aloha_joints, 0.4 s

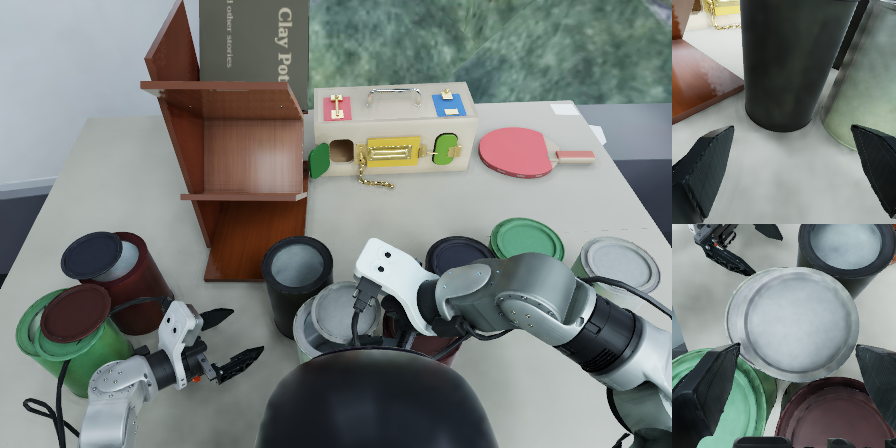R joints -85 -59 48 -14 90 65 8, 291 -6 170, 27 65 -71, 92 -39 -1, 79. L joints -16 38 9 8 -26 16 -60, 320 170 74, 61 -75 -26, -75 -65 11, 81. Camera 7 7 674, 65 4 -76, 3 -100 -3
[-0.286, 0.660, 0.156, 0.143, -0.457, 0.278, -1.049, 1.00, -1.491, -1.026, 0.836, -0.237, 1.565, 1.130, 0.133, 0.98]

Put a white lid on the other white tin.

[-0.286, 0.660, 0.156, 0.143, -0.457, 0.278, -1.049, 1.00, -1.422, -1.081, 0.802, -0.337, 1.631, 1.103, 0.064, 0.92]
